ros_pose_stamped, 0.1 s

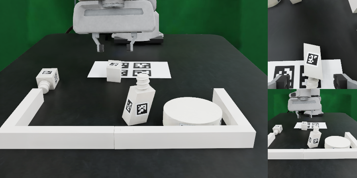R 342 -77 69, 30 0 -95, -9 -100 -3, 59. Camera 1058 -64 261, -92 4 -39, 5 100 0
pose: {position: {x: 0.3420, y: -0.0774, z: 0.0693}, orientation: {x: -0.987, y: 0.046, z: -0.151, w: 0.009}}
gripper: {position: 0.0587}

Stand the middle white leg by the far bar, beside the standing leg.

pose: {position: {x: 0.3414, y: -0.0792, z: 0.0612}, orientation: {x: -0.985, y: 0.031, z: -0.167, w: -0.003}}
gripper: {position: 0.0604}
